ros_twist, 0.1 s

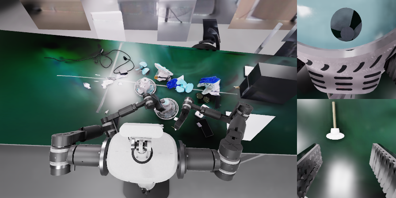R 354 -265 69, 0 1 -100, 82 -57 0, 51. L 515 -123 103, 21 -45 -87, -91 -42 -1, 80. Camera -164 -32 1336, 52 2 -86, 4 -100 0

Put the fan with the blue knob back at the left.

right_twist: {linear: {x: 0.000, y: 0.000, z: 0.000}, angular: {x: 0.00, y: 0.00, z: 0.00}}
right_gripper: {position: 0.052}
left_twist: {linear: {x: 0.005, y: -0.002, z: -0.005}, angular: {x: 0.00, y: 0.00, z: 0.00}}
left_gripper: {position: 0.080}
